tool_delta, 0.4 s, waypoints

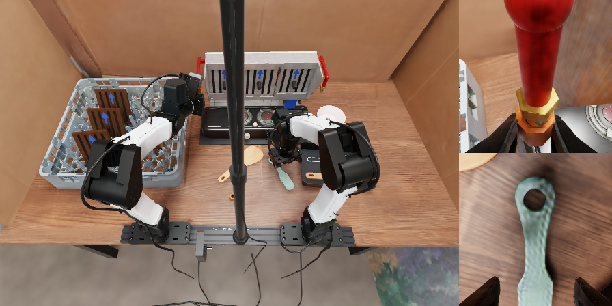R 192 825 450, 1 100 -2, 90 0 43, 48. L -113 657 639, 31 44 84, 94 -1 -34, 22. Camera 880, 0 86 52, 100 1 0

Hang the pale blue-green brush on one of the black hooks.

R500500500500500500499 L518500491500505500485
